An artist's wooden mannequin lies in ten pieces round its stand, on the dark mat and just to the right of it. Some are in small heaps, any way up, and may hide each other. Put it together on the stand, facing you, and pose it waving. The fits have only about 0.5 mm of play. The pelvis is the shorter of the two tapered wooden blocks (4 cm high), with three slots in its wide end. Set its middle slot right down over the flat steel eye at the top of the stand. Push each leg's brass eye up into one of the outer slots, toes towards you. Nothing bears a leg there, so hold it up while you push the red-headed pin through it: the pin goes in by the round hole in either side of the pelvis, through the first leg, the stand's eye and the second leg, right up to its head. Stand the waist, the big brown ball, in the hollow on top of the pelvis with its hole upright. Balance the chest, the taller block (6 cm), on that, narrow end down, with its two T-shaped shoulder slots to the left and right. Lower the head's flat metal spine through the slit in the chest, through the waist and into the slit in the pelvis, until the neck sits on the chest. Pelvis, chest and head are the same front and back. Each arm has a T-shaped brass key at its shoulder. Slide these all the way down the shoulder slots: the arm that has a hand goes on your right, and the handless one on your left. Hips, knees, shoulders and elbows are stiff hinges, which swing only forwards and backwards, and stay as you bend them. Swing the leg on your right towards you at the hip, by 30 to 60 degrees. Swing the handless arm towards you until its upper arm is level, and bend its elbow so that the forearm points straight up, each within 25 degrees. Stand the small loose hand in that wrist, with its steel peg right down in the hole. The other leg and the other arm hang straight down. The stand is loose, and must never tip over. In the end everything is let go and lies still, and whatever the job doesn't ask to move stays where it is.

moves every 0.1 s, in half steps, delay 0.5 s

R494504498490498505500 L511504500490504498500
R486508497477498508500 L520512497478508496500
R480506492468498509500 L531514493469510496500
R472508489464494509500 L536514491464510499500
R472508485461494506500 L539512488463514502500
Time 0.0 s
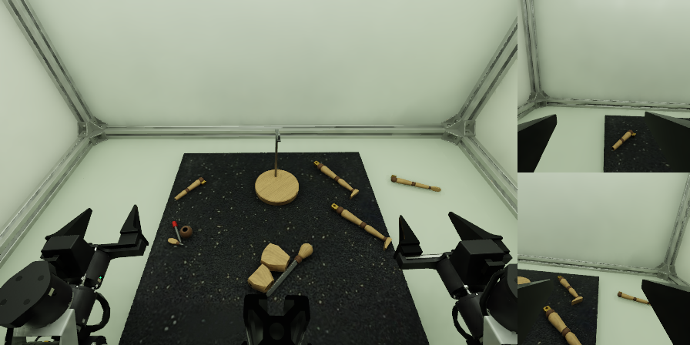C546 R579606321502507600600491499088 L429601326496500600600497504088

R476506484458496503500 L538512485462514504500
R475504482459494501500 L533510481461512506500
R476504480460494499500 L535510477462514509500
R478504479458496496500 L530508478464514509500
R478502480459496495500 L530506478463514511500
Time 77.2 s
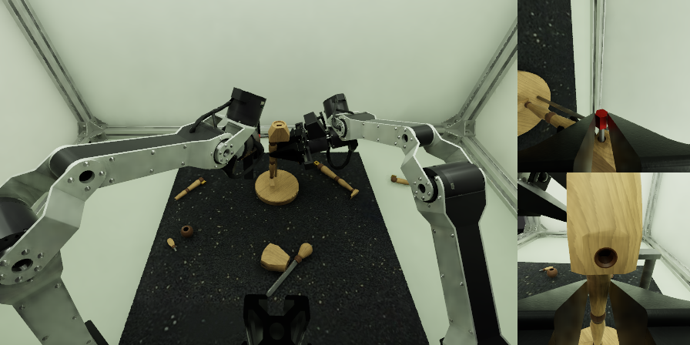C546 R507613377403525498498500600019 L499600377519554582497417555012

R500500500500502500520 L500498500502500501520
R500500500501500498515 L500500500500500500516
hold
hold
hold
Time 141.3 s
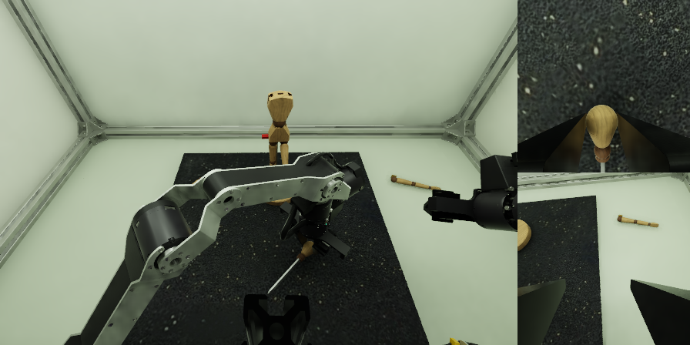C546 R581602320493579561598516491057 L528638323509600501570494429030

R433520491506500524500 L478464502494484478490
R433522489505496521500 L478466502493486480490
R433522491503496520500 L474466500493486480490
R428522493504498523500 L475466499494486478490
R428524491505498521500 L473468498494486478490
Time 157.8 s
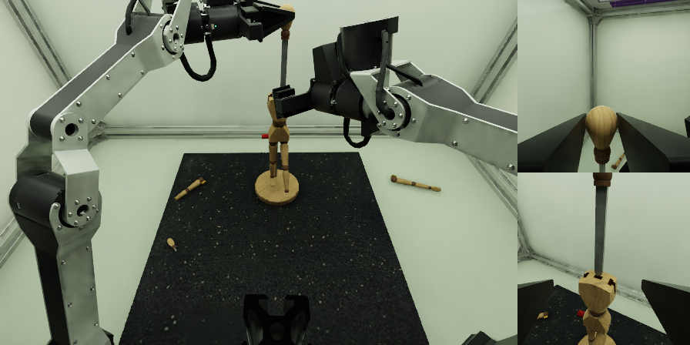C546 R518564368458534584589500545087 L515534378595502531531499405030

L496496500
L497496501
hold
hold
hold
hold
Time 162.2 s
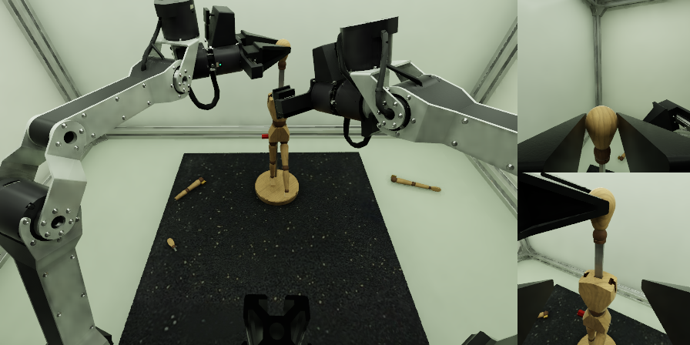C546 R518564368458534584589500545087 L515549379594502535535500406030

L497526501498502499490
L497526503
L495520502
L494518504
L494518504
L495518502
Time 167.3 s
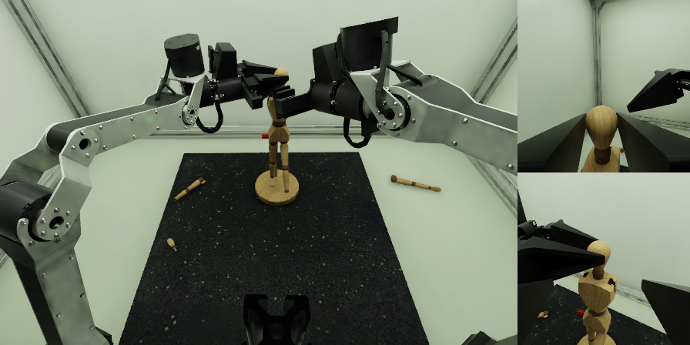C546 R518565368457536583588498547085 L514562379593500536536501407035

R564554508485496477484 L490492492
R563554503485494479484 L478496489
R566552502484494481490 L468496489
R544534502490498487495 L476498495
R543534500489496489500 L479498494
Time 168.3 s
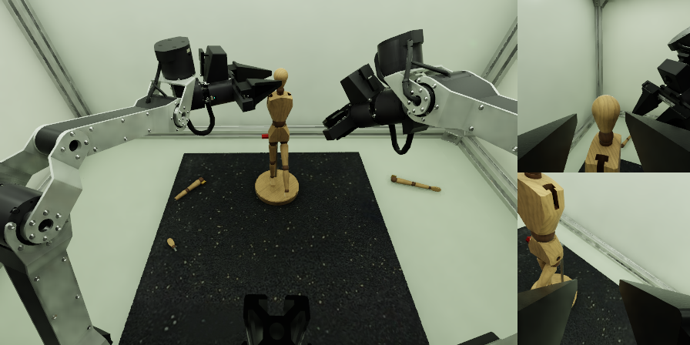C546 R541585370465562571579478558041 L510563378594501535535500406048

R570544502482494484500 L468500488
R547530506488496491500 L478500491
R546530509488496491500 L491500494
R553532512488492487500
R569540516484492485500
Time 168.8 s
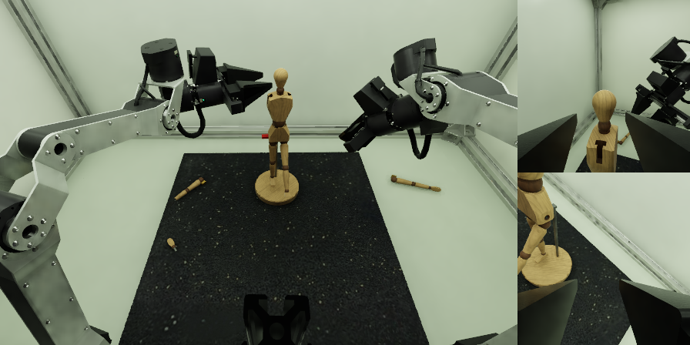C546 R554594369469573561572476565041 L504563376594501535535500406048

R547530512488498491500
R545532518488498491500
R550538520486492486500
R567544526485492483500
R548536519489498489500
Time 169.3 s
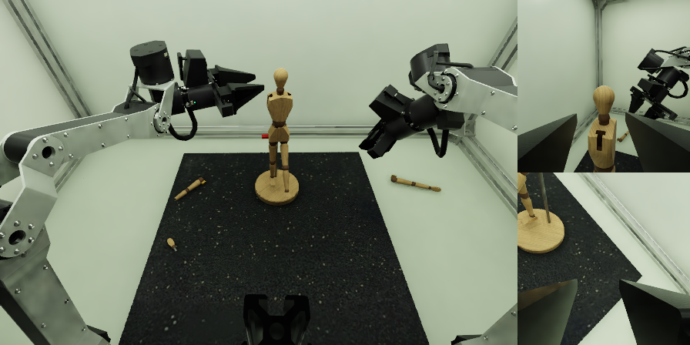C546 R565601370474581552565475572041 L501563375593501536536500407048

R544538519487498489500
R549542522487494484500
R561546531486492481500
R544538519489496489500
R542542519489496489500
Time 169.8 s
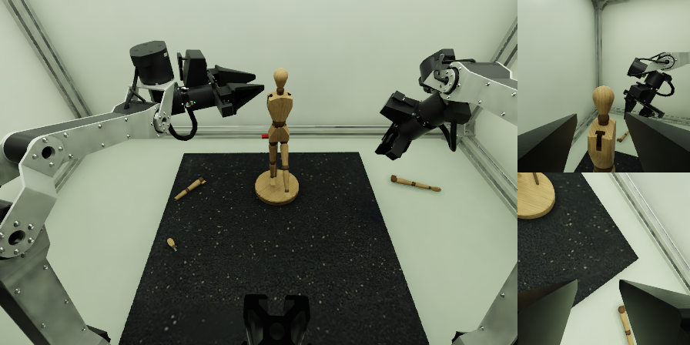C546 R578609374480589541559477578041 L501563374593501536536500407048

R547548516486492486500
R560554522485492483500
R542542514487496490500
R541546510487494490500
R548550508485490488500
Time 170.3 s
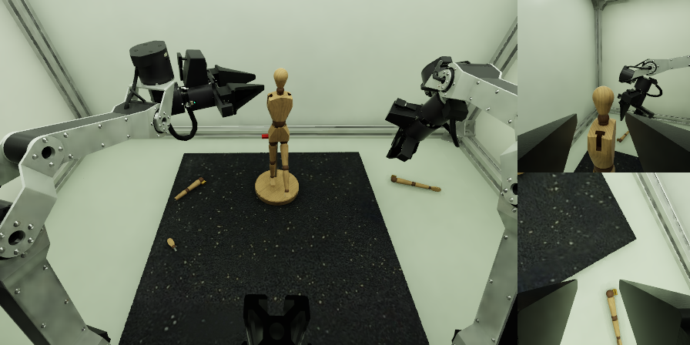C546 R587616378488594533552478583041 L501563374593501536536500407048

R555554509485490488500
R542546504486496492500
R529544503490498494500
R520540504493496495500
R518534503495496496500
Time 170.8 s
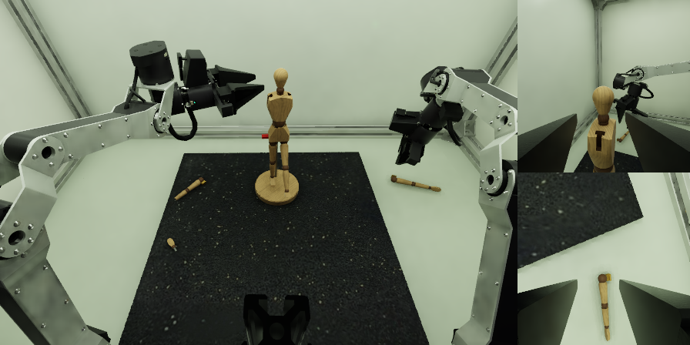C546 R599626381496597522541481589041 L501563374593501536536500407048

R518530503495498496500
R516524504
R512520503497498497500
R510516502
R510516502
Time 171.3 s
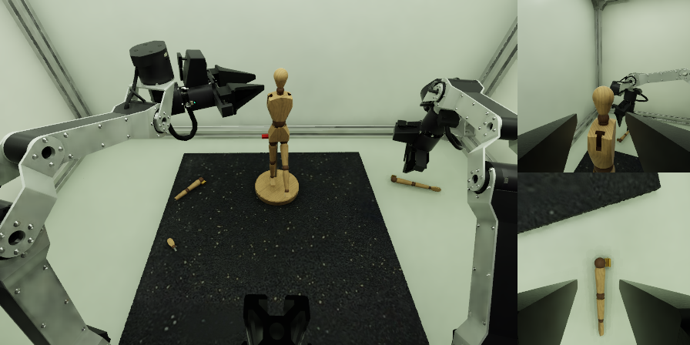C546 R605635381500599513537488592041 L501563374593501536536500407048

R512516503499498497500
R512514503
R508510501
R506504502
R506500502
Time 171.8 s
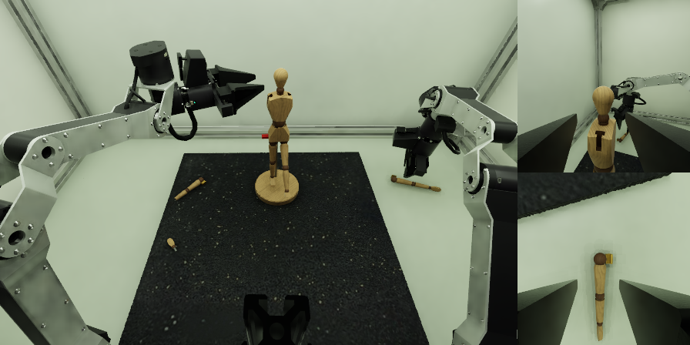C546 R607640382501599511536489593041 L501563374593501536536500407048

R504498501
R504498501
R504498501
hold
hold
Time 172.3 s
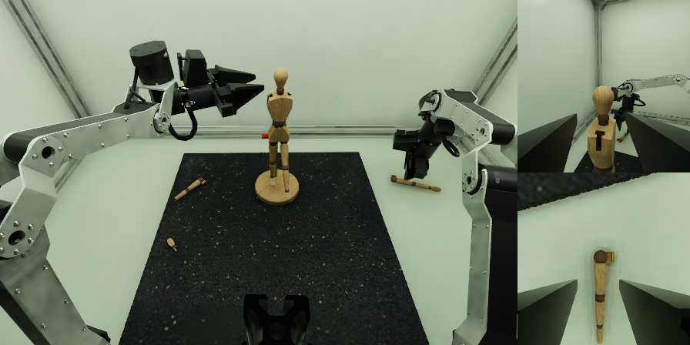C546 R609642382502599511535489593041 L501563374593501536536500407048

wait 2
R501518503498500499500
R500530506496500499500
R498538506
R494540504496500500500
R495526502
R496522500
R495518502
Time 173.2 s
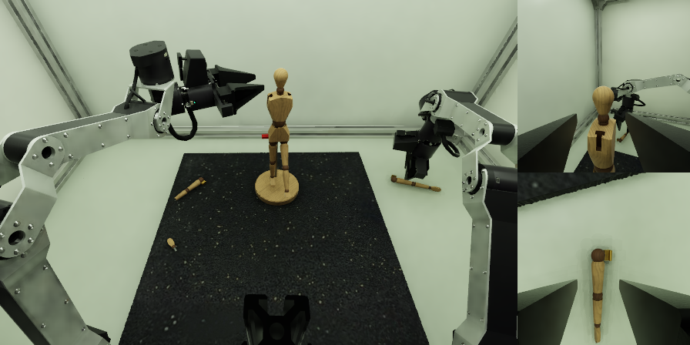C546 R609643382503599511535489593041 L501563374593501536536500407048

R496518500497498501500
R494522498
R494524500
R495518502
R496512500
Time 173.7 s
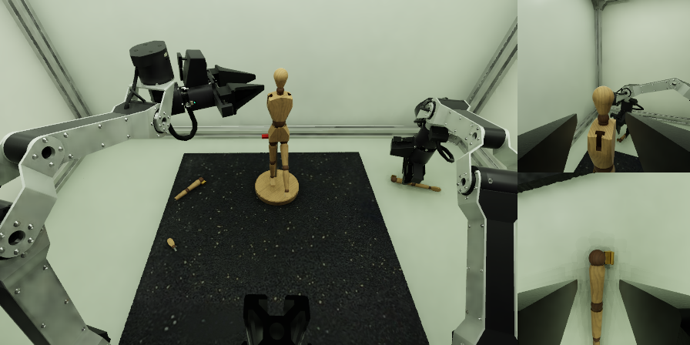C546 R610648383503599510535490593041 L501563374593501536536500407048

R494508500
R494506500
R494506500
R494504500
R496502500
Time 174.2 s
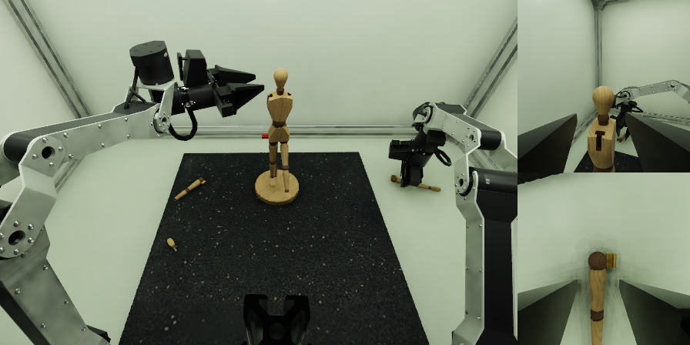C546 R610652383503600509535491593041 L501563374593501536536500407048

hold
hold
hold
R500502500500500500492
R500500500500502500492
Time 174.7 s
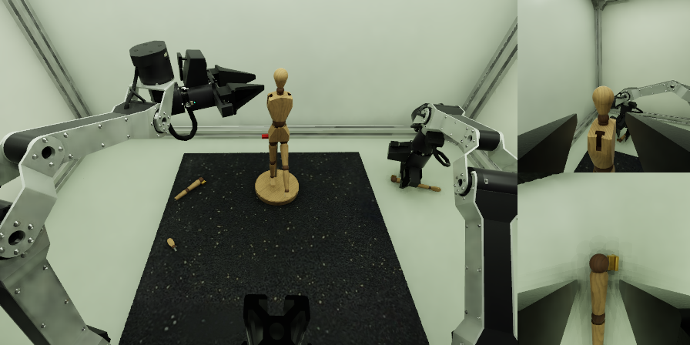C546 R610652383503600508535491593041 L501563374593501536536500407048

R500500500500502500484
R500500500500500500484
R500500500500500500484
R500500500500500500486
R500498500500500500489
R500500500500500500489
R500500500500500500494
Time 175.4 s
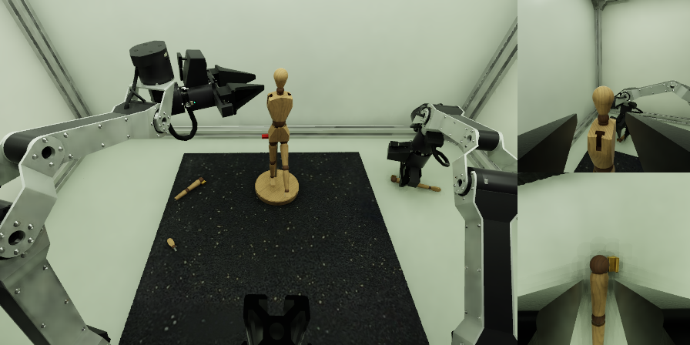C546 R609652383503600508535492593022 L501563374593501536536500407048

R500498500500500500494
R500500500500500500494
hold
hold
hold
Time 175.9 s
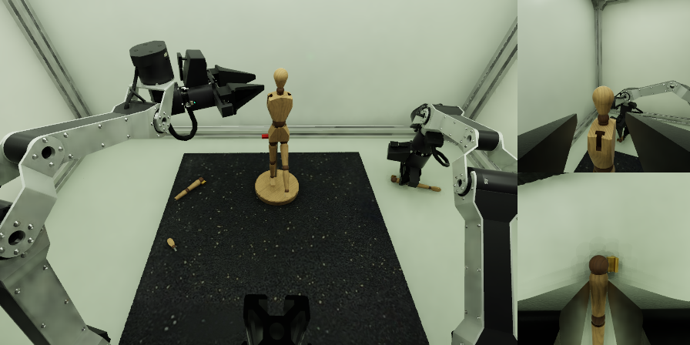C546 R609653383503600508535492593016 L501563374593501536536500407048

R501470503 L503514475496496499492
R500442504 L508528454493494495492
R484426502503500508490 L509538433490494494493
R467424498506498513490 L506540429490494494500
R459430488503498514490 L503538432489494496500
R450436485504496517490 L502540434491496494500
R441444481505496521490 L502540434491496494500
R437448475502496522490 L502544436490494494500
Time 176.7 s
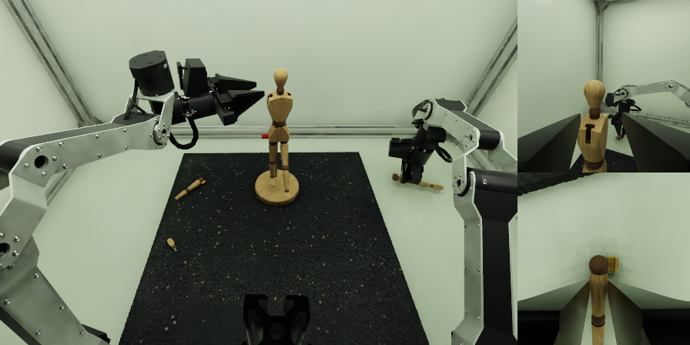C546 R609648382501600506535494594016 L502566369592500538538497408041

R435452468499498523490 L506546436490494494500
R435454468499498523490 L508548436491496494500
R437456464499498523490 L510550437490496494500
R436456466501498524490 L511550440490494494500
R435456464501498524490 L515550439490494494500
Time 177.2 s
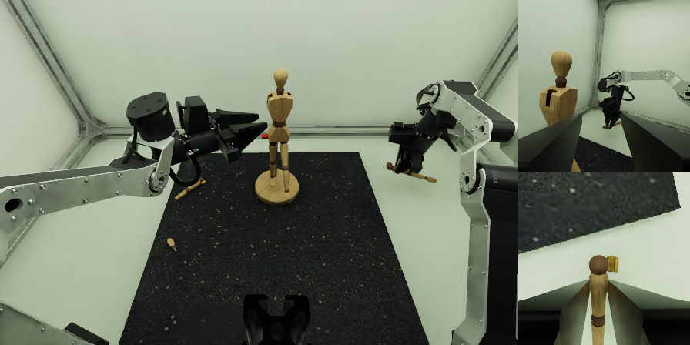C546 R596634378484598507533498594016 L502576353590498543543486411039

R437456464502498522490 L515550441490496494500
R435456468504500523490 L515550439488496493500
R434458470506500524490 L513552441488494493500
R434458470504500523490 L514552437489496496500
R433458469504502523490 L520546450489496496500
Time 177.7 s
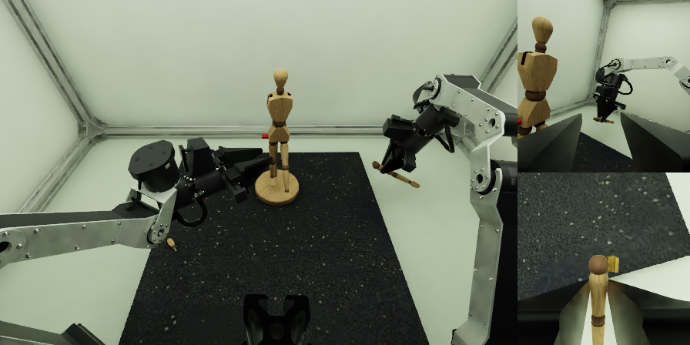C546 R582627371465594506531506595016 L504585341588496548546478414039

R431458473506502524490 L525542463489496496500
R432458471506500524490 L529536471489498496500
R432458471506500524490 L518528481492500499500
R433460469506500524490 L508516490
R433460469506500524490 L503506499
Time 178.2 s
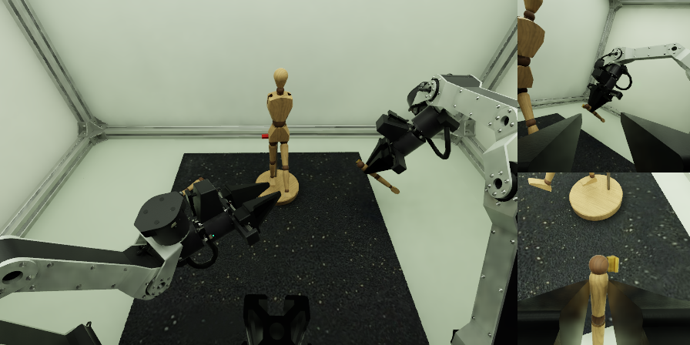C546 R564619364445583507530512595016 L508595327584493554549467419039

R433460467504500523490
R434458465503500525490
R434460465505498526490
R438460461503496525490
R438460456503494525490
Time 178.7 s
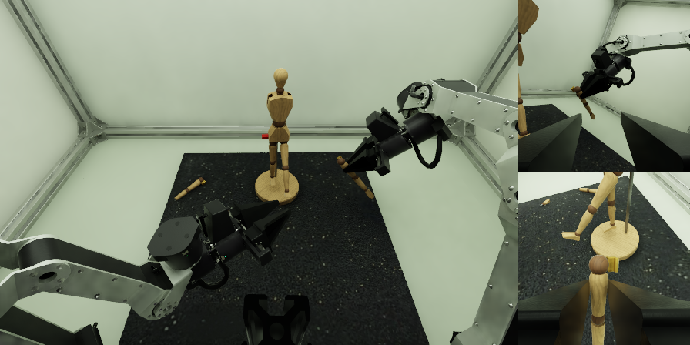C546 R548611358429570510529516594016 L512600323584494555549463421039

R440460457503494525490
R444460450501492524490
R448460445499490523490
R454464447500490522490
R470474462501492513490
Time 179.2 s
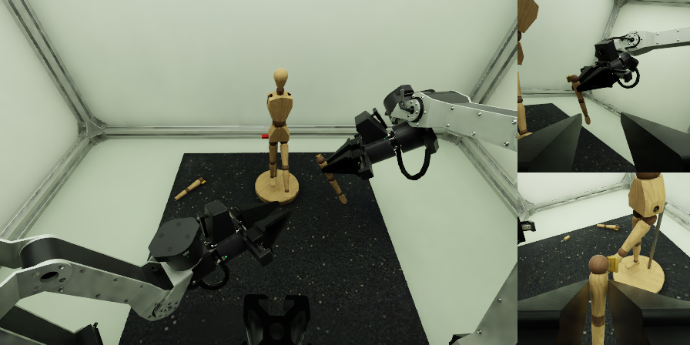C546 R533603350416553509524521595016 L512600323583494555549463421039

R477478465500492511490
R480480469499494513490
R483482467500494511490
R486484471501494509490
R488484476499494508490
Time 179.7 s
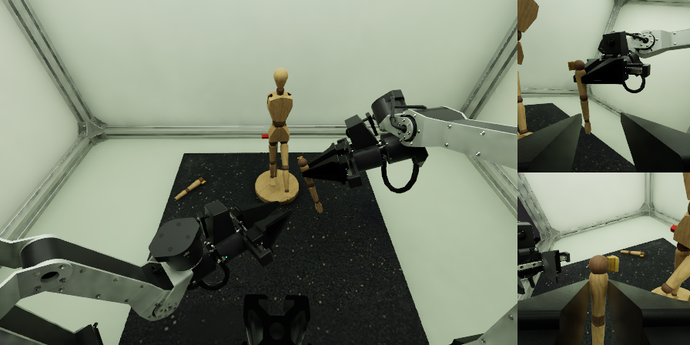C546 R521596340408538503514526596016 L512600323583494555549462421039

R490486481500496506490
R491490484500496504490
R493488484502496505490
R493488486500496506490
R493490486500498506490
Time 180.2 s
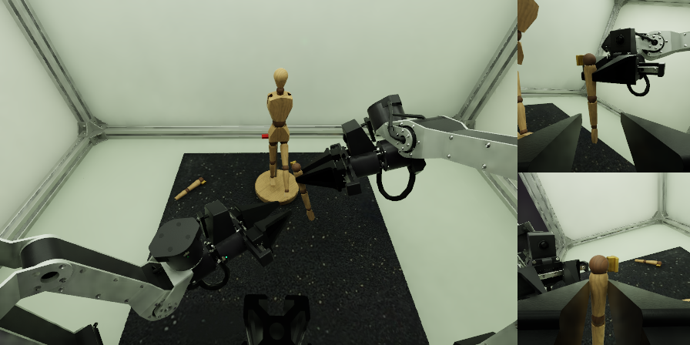C546 R517593334405530498507529596016 L512600323583494555549462421039

R495492490
R498494493
R500494496
R499494497
R499494497
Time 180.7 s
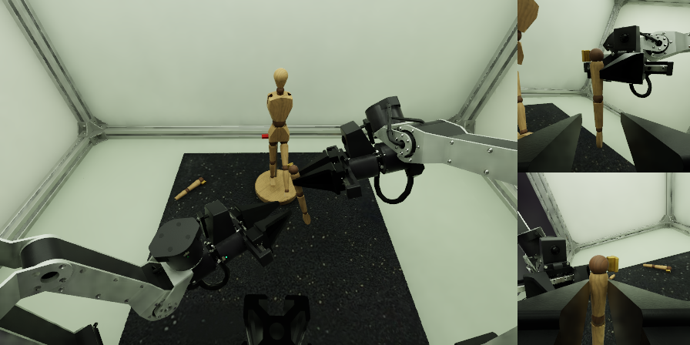C546 R515591331404527496504530595016 L512600323583494555549462421039

R501496498
hold
hold
hold
L512498509
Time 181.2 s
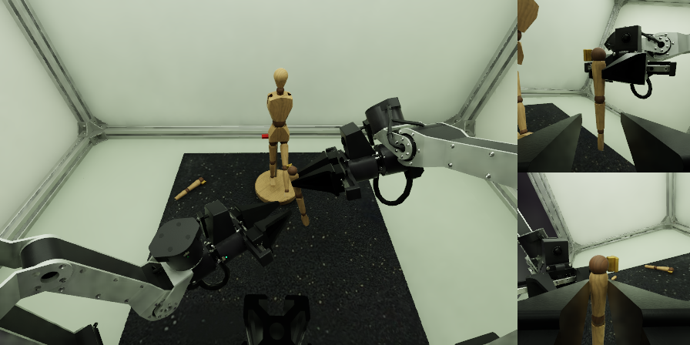C546 R515591330404526496504530595016 L512600323583494555549462421039

L523498518
L527496519500502500500
L524500516
L518500514500504500500
L513500510
L512500509
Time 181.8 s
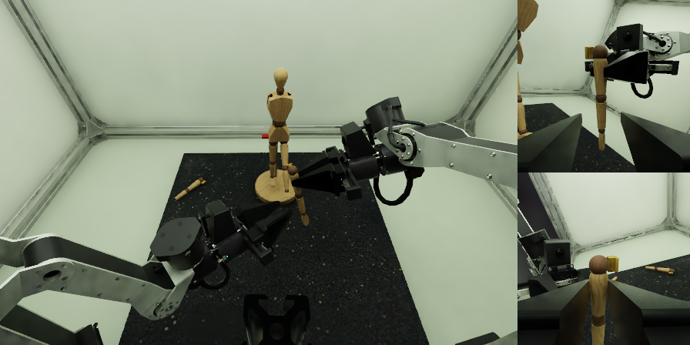C546 R515590330404526495503530595016 L513600324583494555549463421039

L511498511
L510500508
L510500508
L512502509
L508500507
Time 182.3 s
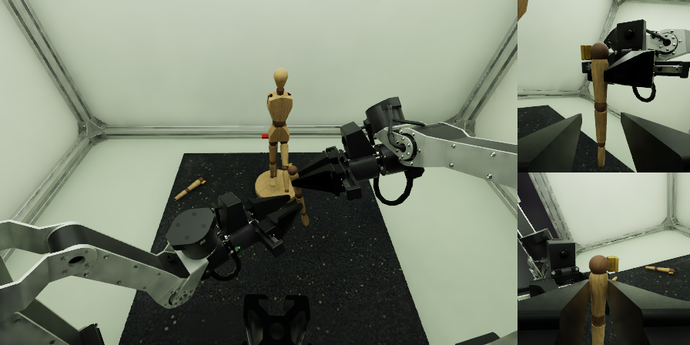C546 R515590330404526495503530595016 L518599326584494553547463420039

L503500503500500500492
L502500501500500500492
L502500501500500500484
L500500500500500500484
L500500500500500500484
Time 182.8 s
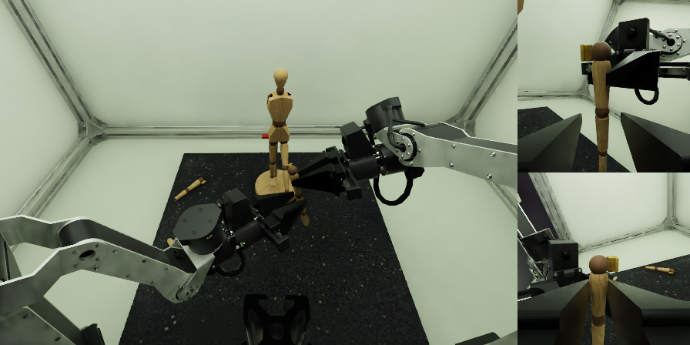C546 R515590330404526495503530595016 L520599328584494553547463420039

L500500500500500500488
L499500502500500500490
L499500502500498500491
L500500500500500500495
L499500502500500500495
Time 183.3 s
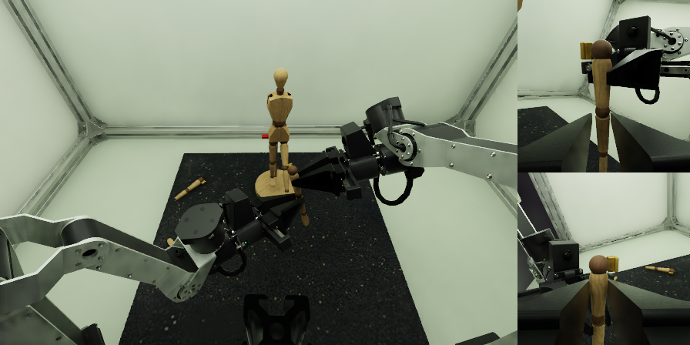C546 R515590330404526495503530595016 L520600328585494553547462420017

L499500502500500500495
hold
hold
hold
R498500499500500500520
